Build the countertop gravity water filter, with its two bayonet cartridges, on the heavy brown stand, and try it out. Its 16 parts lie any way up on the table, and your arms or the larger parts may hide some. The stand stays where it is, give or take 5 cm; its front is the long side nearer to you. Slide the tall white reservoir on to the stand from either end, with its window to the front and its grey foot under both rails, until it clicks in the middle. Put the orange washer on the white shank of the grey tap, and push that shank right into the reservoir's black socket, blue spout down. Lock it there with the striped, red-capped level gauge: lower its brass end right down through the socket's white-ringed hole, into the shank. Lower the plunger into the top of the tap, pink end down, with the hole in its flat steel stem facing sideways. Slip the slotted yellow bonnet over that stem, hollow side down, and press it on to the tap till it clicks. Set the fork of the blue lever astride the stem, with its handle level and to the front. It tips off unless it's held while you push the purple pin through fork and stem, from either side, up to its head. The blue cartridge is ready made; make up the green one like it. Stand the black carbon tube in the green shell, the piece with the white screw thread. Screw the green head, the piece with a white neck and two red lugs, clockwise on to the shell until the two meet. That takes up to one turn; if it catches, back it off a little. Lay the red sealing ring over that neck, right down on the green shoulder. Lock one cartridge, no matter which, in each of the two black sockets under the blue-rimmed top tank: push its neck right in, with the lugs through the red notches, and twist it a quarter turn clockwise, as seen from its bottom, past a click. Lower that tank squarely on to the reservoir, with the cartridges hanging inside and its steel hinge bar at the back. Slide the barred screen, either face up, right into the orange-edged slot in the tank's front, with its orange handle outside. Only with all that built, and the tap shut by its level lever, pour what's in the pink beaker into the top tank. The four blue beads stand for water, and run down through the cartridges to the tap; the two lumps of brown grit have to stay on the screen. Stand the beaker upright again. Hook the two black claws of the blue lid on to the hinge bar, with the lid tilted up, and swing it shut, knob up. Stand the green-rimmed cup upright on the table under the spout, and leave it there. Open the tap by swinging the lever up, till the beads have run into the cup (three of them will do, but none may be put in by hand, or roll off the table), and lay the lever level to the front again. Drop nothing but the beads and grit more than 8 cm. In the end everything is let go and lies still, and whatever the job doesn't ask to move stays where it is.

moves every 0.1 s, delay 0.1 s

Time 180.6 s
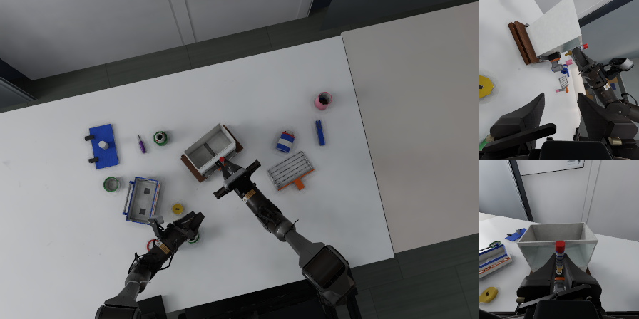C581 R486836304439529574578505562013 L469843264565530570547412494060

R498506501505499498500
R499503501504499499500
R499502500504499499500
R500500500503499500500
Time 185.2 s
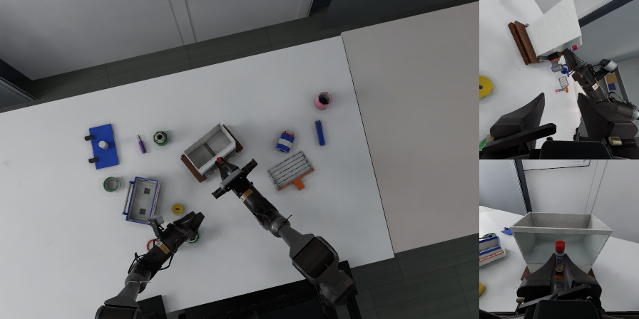C581 R484843305439529574577499564013 L469843264565530570547412494060

hold
R501501500
R501502500
R501504500
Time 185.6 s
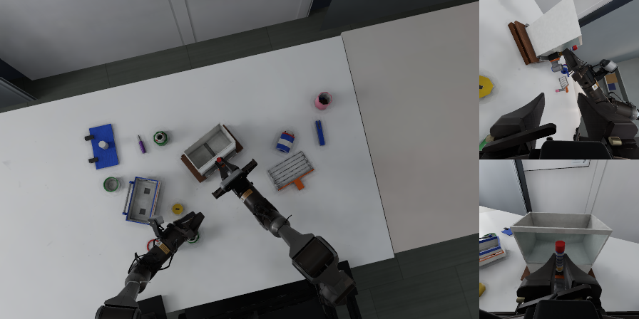C581 R484843305439528574577499564013 L469843264565530570547412494060

R500504500
R500505500
R500505499
R501503500
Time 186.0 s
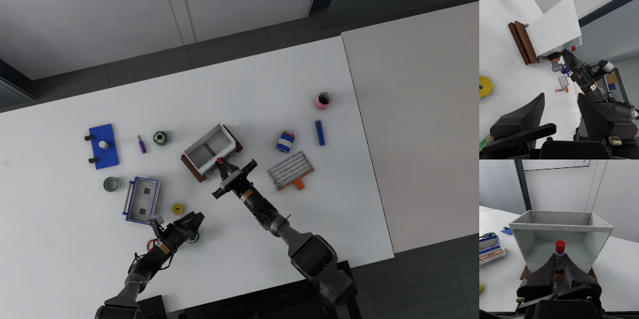C581 R484844305439528574577498564013 L469843264565530570547412494060

R501503500
R500502500
R500500499
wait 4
R500501500498501500514
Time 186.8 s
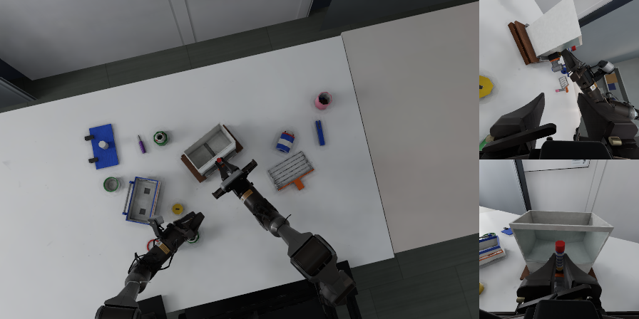C581 R484844305439527574577498564013 L469843264565530570547412494060

R500501500498501500508
hold
hold
hold
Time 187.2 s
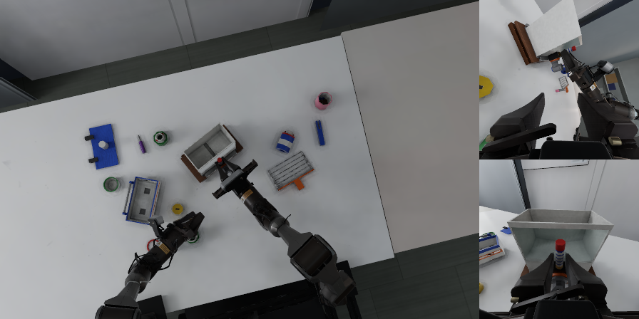C581 R485845305439528574577499564021 L469843264565530570547412494060

R500498500
R500498500
R500498500
R500498500
R500498500
R500498500
hold
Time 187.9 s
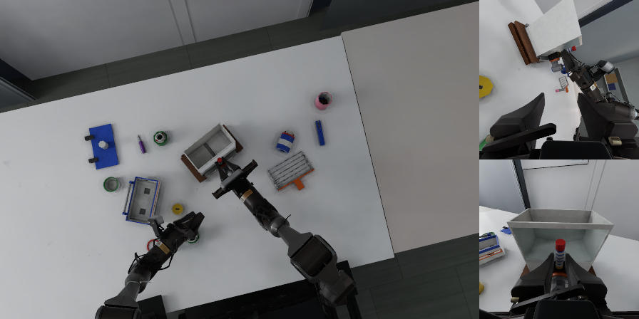C581 R485845305439529574577499564021 L469843264565530570547412494060

hold
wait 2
R504498495
R508496491
R516494480
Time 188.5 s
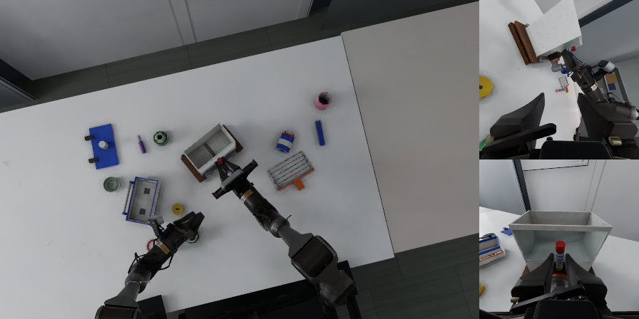C581 R485844304439528574577499564021 L469843264565530570547412494060

R523494472499502499500
R523494473
R524497473499504499500
R526500470498506498500
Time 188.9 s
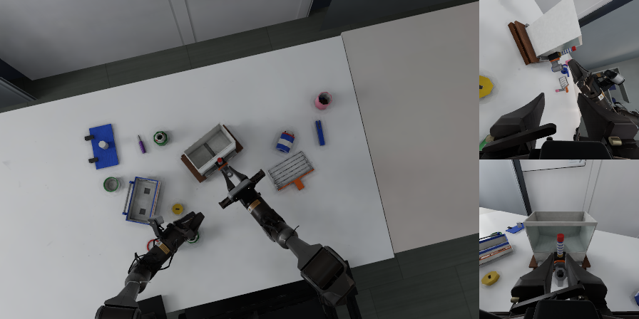C581 R491841296440530575578501562021 L469843264565530570547412494060

R529503467497508497500
R521503478498506497500
R522506479498507497507
R524509475498508497507
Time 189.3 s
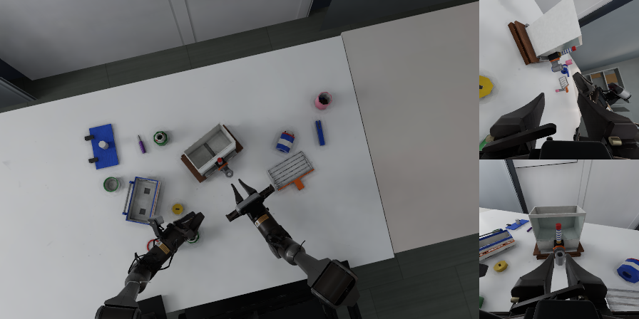C581 R498841286446533577583503556022 L469843264565530570547412494060

R529512468496509496500
R522509479498507497500
R523510480498507496500
R525512477497509496500
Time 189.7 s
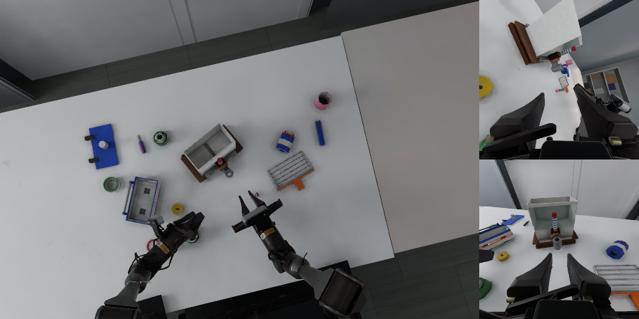C581 R505843277453538580587504549027 L469843264565530570547412494060

R529516472496510495500
R524513482498508496500
R523516487498509495500
R521517490497509495500
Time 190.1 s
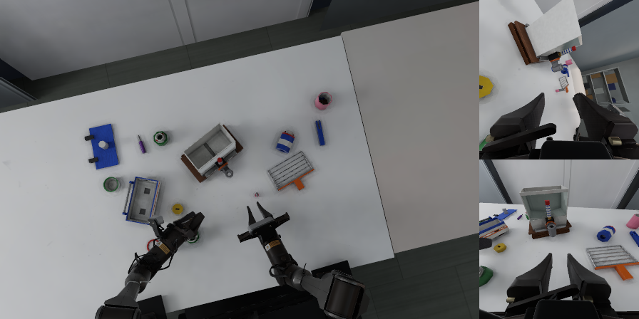C581 R511847269462543582591504540027 L469843264565530570547412494060

R520520490496510495500
R520520492497509494500
R514517499499506495500
R509513506500504496500
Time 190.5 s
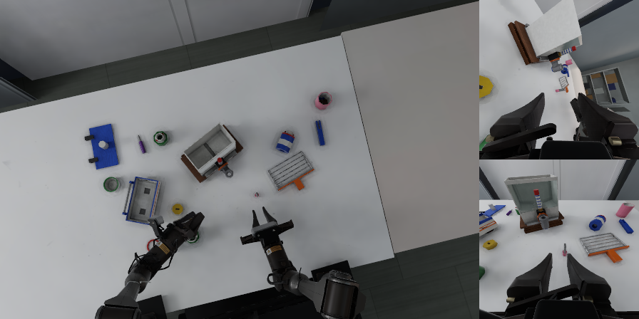C581 R516851266471547583595504531027 L469843264565530570547412494060

R505511509500502497500
R503508510500501497500
R501507509
R500508509
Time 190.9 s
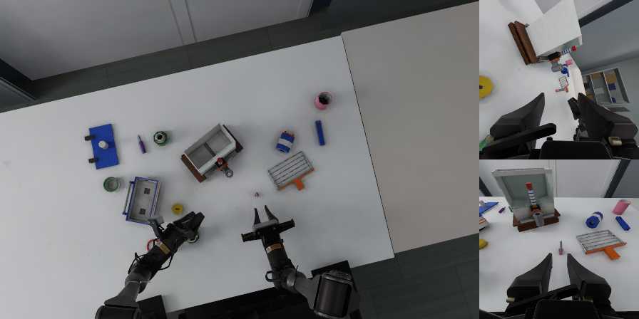C581 R517854268474548584596502528027 L469843264565530570547412494060

R500510508500501498500
R500508506
R500506504
R501504503
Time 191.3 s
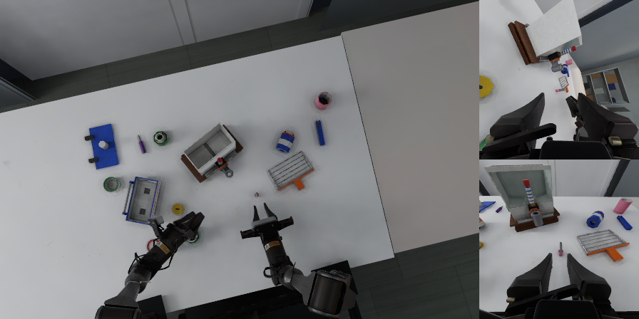C581 R516856270475549584596502527027 L469843264565530570547412494060

R502503502
R502503502
R502503502
R502503502
R502503502
R502503502
R502502502
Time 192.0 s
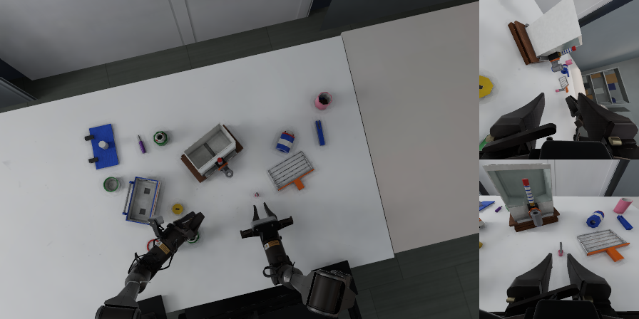C581 R516856270476549584596502527027 L469843264565530570547412494060

R501501501
hold
hold
R499505509501495499500
R498509516501492499500
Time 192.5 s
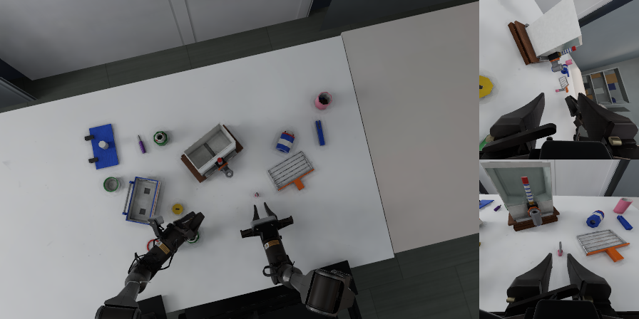C581 R517857271476549584596501527027 L469843264565530570547412494060

R497510518501490499500
R498507509500493499500
R499506507500496499500
R499507507
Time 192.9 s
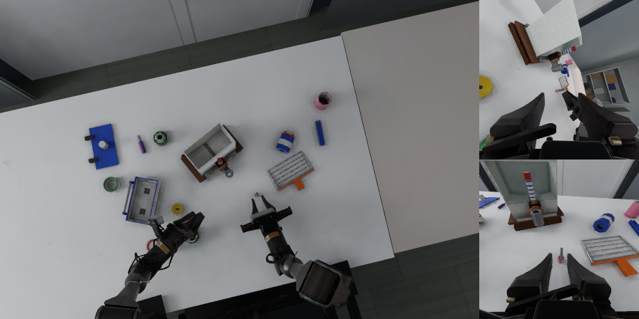C581 R515859276469549581593501536027 L469843264565530570547412494060

R499507508
R497504508
R497502509
R497502509
